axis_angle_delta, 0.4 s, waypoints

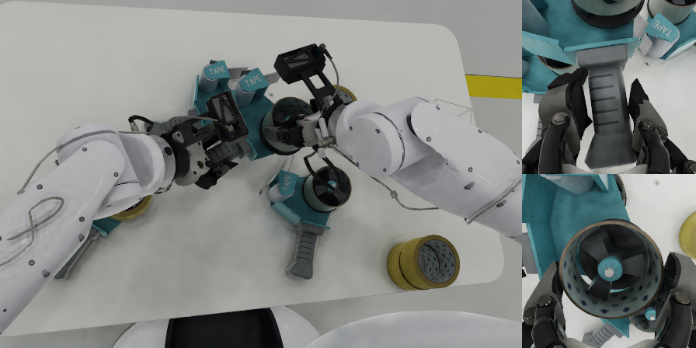R 425 -36 155, 39 25 -89, 41 -91 -8, 88. L 380 74 128, 30 -73 -61, -93 -38 0, 36. Camera 161 205 848, 24 -25 -94, -6 -97 24

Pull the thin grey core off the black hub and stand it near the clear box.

right position: -0.2 0.3 1.2; rotation: -0.85 -0.53 -0.01 11.6; gripper: 4.7
left position: -0.1 -0.1 0.0; rotation: -0.86 0.01 -0.51 0.1; gripper: 0.0
